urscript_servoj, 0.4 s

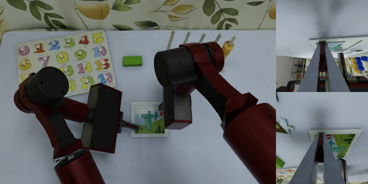R joints 10 131 64 38 -135 -63 -71, 512 8 24, -1 15 -99, -100 5 2, 0. L joints -129 -137 61 -96 10 126 -80, 456 99 21, -8 -71 -70, 99 -13 1, 0. Camera 327 106 655, 35 -4 -94, -4 -100 3
servoj([0.1662, 2.2912, 1.1164, 0.6665, -2.3537, -1.0999, -1.2342]) # right
rq_move(255) # right
servoj([-2.2460, -2.3863, 1.0688, -1.6810, 0.1665, 2.2037, -1.4028]) # left
rq_move(255) # left

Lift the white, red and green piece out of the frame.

servoj([0.1833, 2.2411, 1.2201, 0.7127, -2.2248, -0.9941, -1.4084]) # right
